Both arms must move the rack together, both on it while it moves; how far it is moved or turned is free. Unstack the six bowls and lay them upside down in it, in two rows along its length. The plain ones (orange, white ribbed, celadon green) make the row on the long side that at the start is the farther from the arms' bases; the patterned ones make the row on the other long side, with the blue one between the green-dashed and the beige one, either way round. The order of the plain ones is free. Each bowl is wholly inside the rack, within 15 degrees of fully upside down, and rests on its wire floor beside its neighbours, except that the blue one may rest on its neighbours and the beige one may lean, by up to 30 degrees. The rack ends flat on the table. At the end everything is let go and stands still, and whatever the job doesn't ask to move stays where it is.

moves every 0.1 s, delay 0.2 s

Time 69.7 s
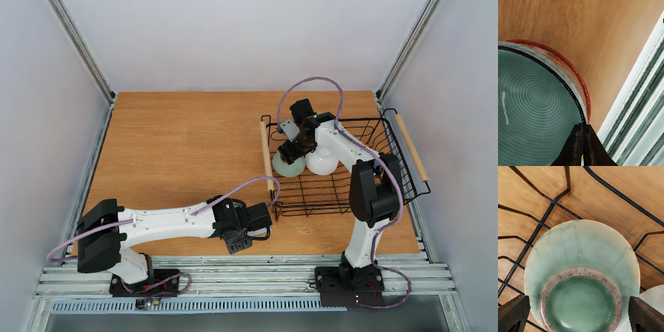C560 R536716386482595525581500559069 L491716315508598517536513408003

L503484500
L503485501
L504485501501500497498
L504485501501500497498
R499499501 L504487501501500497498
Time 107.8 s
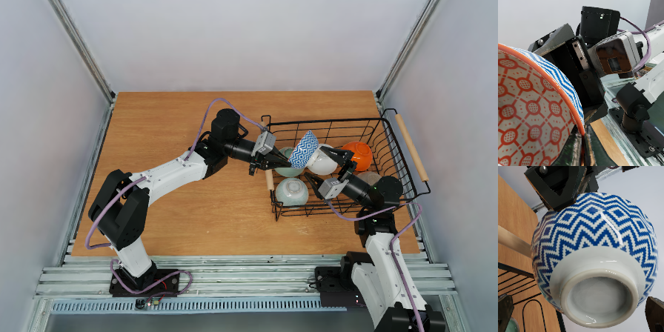C560 R542669351421493561532410531091 L528665346595507469469503405003

R499488500504500500494
R499488499504500500488
R499493500503500500488
R499496500502500500488
R500498500501500500488
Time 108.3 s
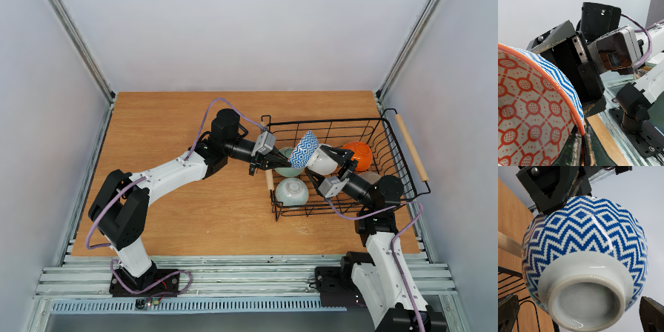C560 R542667351421491561532410529077 L528665346595507469469503405003

R500498499501500500488
R500498500501500500488
R500499500501500500488
R500500500500500500488
R500500500500500500488
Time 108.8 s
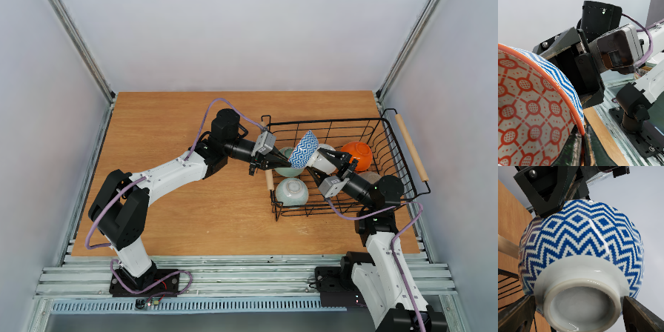C560 R542666351421490560532409528057 L528665346595507469469503405003

R500500499500499500488
R500501500499499500488
R499500499500499500488
R499499498500499500494
R499499498500499500494
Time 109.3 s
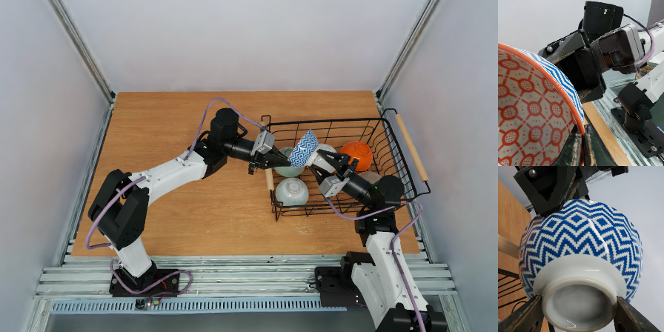C560 R542666352421490561532409527048 L527665347595506469469504405003

R499500499500499500494
R500501500499499500504
hold
hold
hold
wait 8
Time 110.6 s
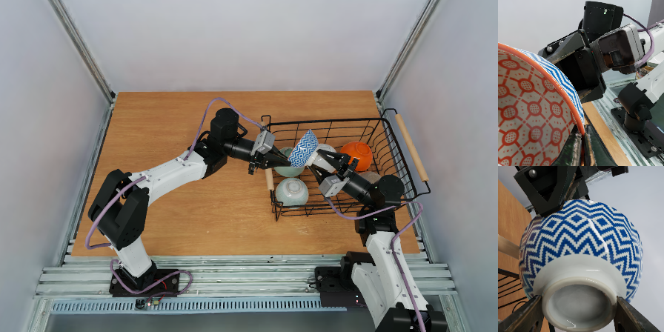C560 R542666352421490561532409528048 L527665347595506470469503405003

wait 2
L500501499500501500526
L500501499500501500526
L500501500500501500521
R501499501 L499501502
R502499502 L499501503
R502499502 L499501502
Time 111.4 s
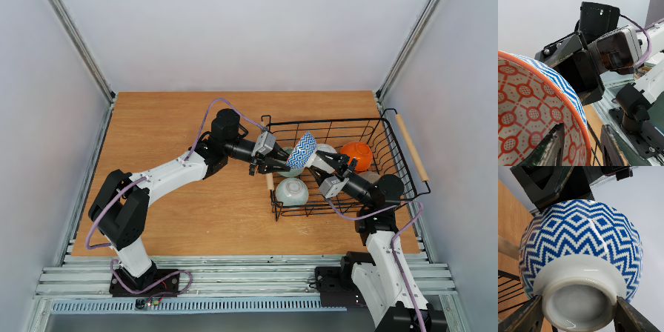C560 R541667351419491558531410529048 L528665346595506468468503405027

R505512500495502499500 L496501501500501500500
R508525497488501497500 L492502500500503500500
R513531495484504494500 L483502503499503501500
R517532493482507490500 L475502508
R516525493481509485500 L466501516
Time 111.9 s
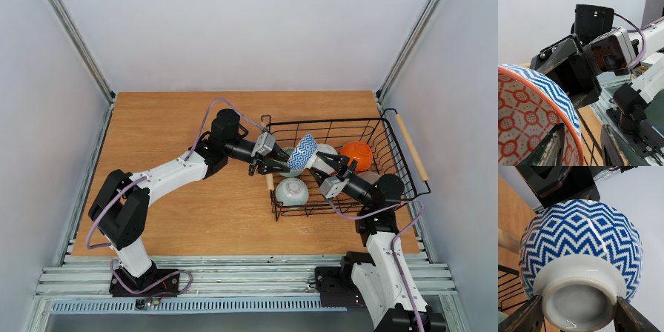C560 R542669351420495560531411534048 L527665345594506466466503406027

R515522495479510482500 L461498518
R515523499475510479500 L462495517500499500500
R517527501471510477500 L465490515
R518533504467508476500 L474487509502499499500
R518538505465507475500 L480485505
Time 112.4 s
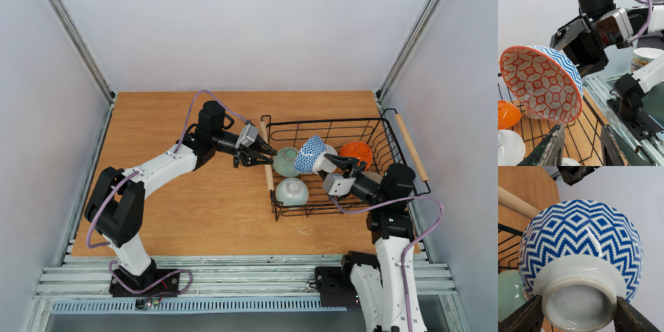C560 R550670351433523570520414547048 L515667354594507468468501405027

R517540503465505475500 L487488500
R518538500466504475500 L490490497
R519535496467503475500 L492491497
R520531495467502475500 L493491497
R521531491467501475500 L493490498
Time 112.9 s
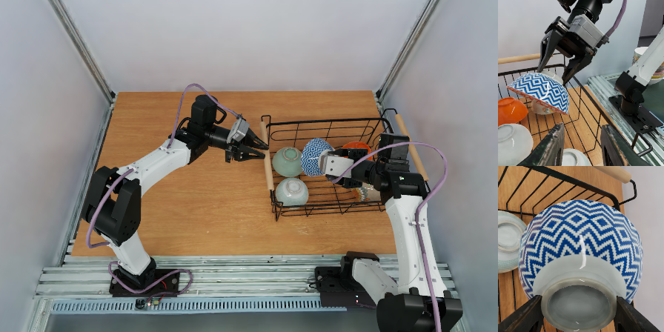C560 R556679357450564559507435576048 L512666356594507468468502405027

R522531488466501475500 L493490498
R523529483466501475500 L494490498
R523527480466500475500 L496492498
R519524481469499477500 L498496499
R515522483470498479500
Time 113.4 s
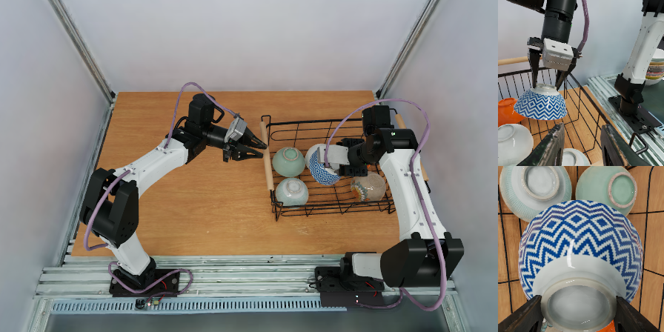C560 R564688359479594527495471596048 L510663355595507468468503405027

R509517485476497484500 L500503501
R506513486481497488500 L501503501
R504508484487498493500 L501502501
R502504483490499496500 L501502501
R500502484492499498500 L501502501
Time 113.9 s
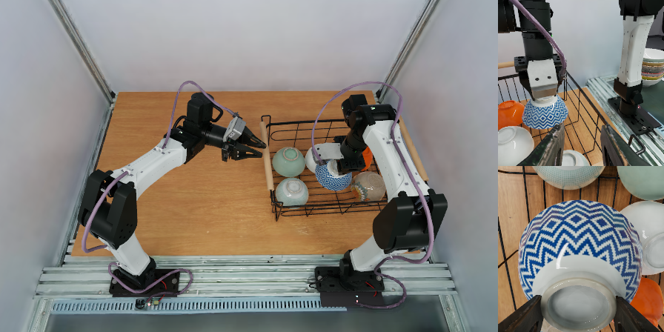C560 R568694360498600506490494599048 L510663355594506468468504405027

R499502486493499499500 L501502501
R498503486493499500500 L501502501
R498503487493499500500 L501502501
R498503488494499500500 L501502501
R499503491495499500500 L501502501
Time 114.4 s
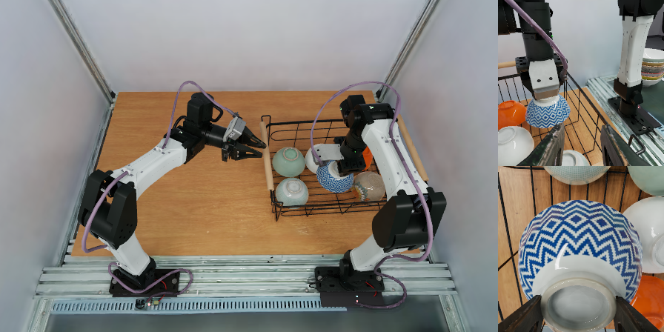C560 R568694358499600503490497599048 L510663355594506468468504405027

R499502495 L501502501
R500501497 L500502501
L501502500
L500502501
L500502501
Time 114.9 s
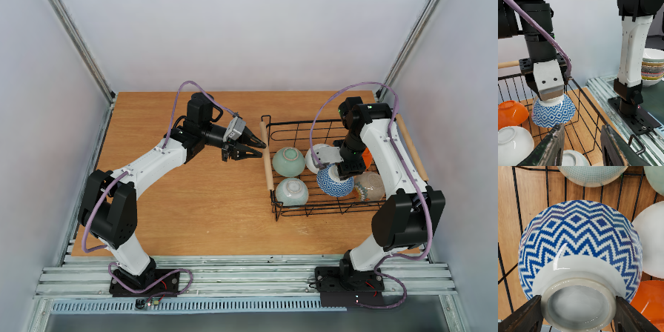C560 R568695356500600498489502599048 L510663355594506468468504405027

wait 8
R500506509504500501500
R500511517508500501500
R501526516508500501500
R502539512506500501500
R503545504503500500500
R502543502503499500500
R502535502503500500500
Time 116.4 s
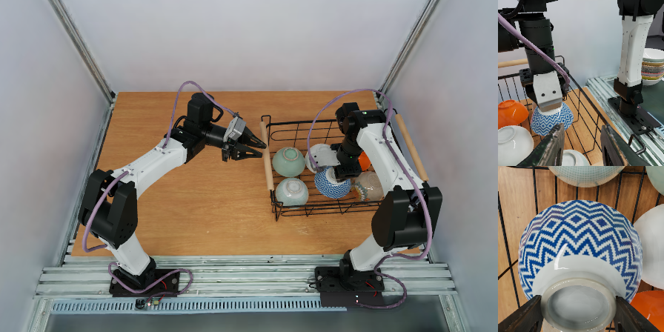C560 R568705357500600498489502599048 L510663355594506468468503405027

R502530501502500500500
R502520501
R502516500502500501500
R502511500
R502506501
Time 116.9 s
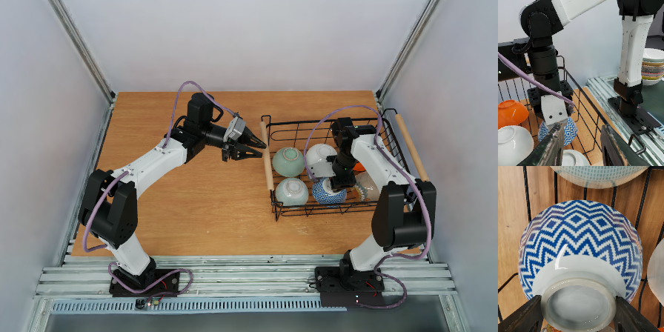C560 R568716355500600497489503599048 L510663355594506468468503405027

R502504501
R502504500
R502504500501500500517
R502504499501500500517
R502503499500500500514
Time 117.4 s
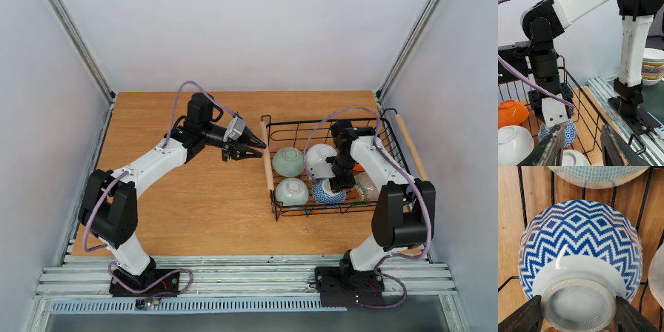C560 R568717356500600498489502599050 L510663355594506468468503405027

R502502499
hold
hold
R501491488495500500500
R502483477490500499500
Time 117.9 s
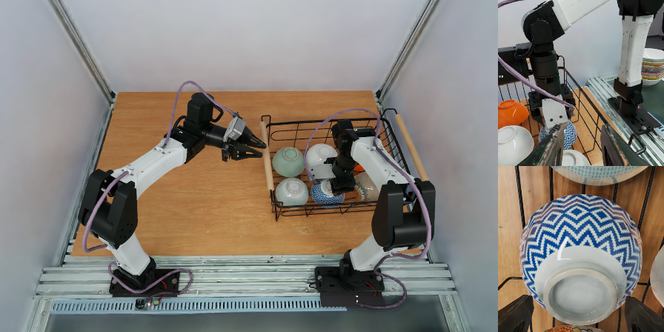C560 R569717356500600498489502599064 L510663355594506468468503405027

R502463478491500499500
R501444484493500500500
R500431497499500500500
R500428502502500500500
R499444501502500500500
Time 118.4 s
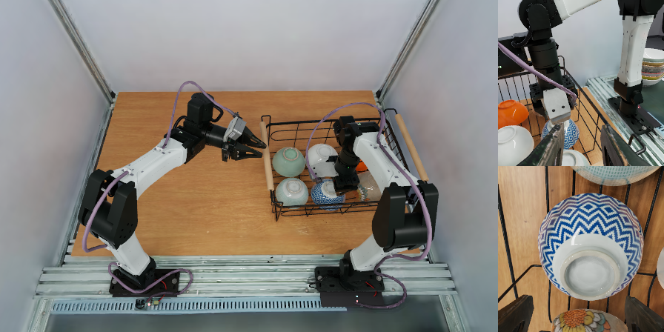C560 R569706354500600495488505599064 L510663355594506468468503405027

R499459500501500500500
R500479495
R500490494496500500500
R500496495496500500500
R499497497496500500500
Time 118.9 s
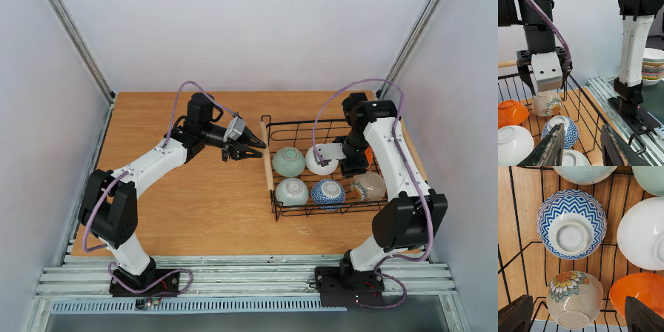C560 R569691357499600502488498599064 L510663355594506468468503405027

R499497499
R499497499
hold
hold
hold
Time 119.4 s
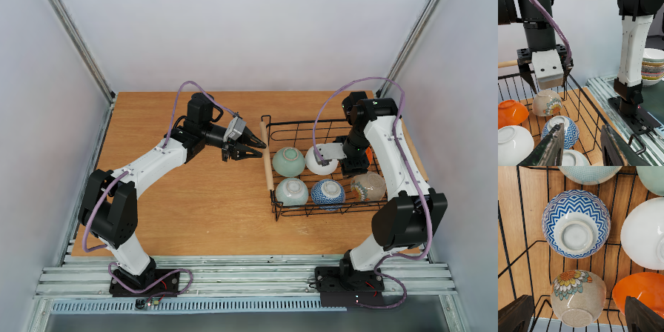C560 R569690356500600500488500599064 L510663355594506468468503405027

hold
hold
hold
hold
hold
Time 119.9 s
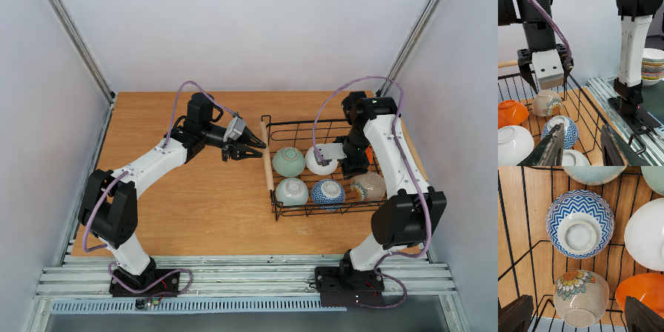C560 R569690355500600498488502599064 L510663355594506468468503405027

hold
hold
hold
hold
hold
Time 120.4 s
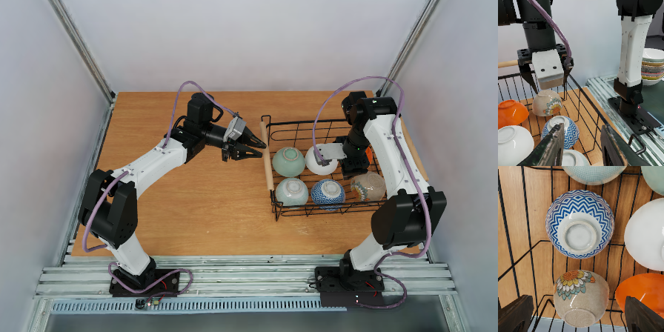C560 R569690355500600498488502599064 L510663355594506468468503405027

hold
hold
hold
hold
hold
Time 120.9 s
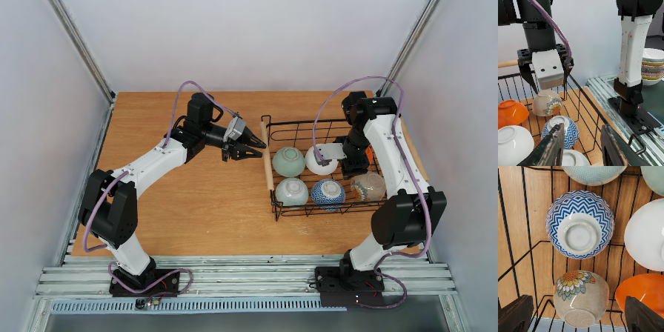C560 R569690355499600498488502599064 L510663355594506468468503405027

done
